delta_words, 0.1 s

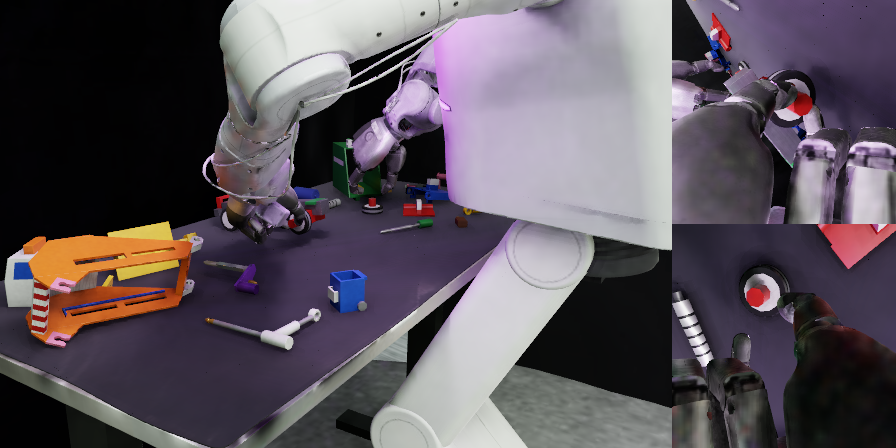R 80 281 1336, 4 87 50, 100 0 -8, 37, tips -42 -71 201, -38 -116 199, -18 -75 99, 1 -78 91, 19 -87 80. L -77 291 1085, 62 64 45, -78 40 49, 14, tips -40 85 193, -39 106 194, -17 75 101, 3 76 93, 21 82 84. Camera 338, 0 26 97, 100 0 0

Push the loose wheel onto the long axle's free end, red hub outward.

R down 1 away 1 tipaway 0 close 11t501497499i501502499 L right 0 tipaway 0 close 14t500500500i500500500
